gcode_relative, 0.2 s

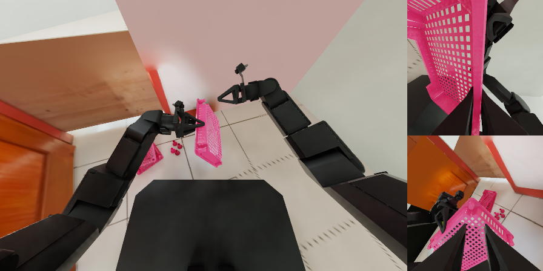R 582 -47 442, 1 95 -31, 67 -24 -70, 32. L 459 32 433, 0 -100 -9, 1 -9 100, 9. Base. Camera 220 25 769, 50 0 -87, 0 -100 0

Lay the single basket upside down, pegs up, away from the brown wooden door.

T1 G91 G1 X5.7 Y8.2 Z4.2 A-5.7 B-0.6 C-0.1 S31.9
T2 G91 G1 X0.0 Y0.0 Z0.0 A0.0 B0.0 C0.0 S0.0
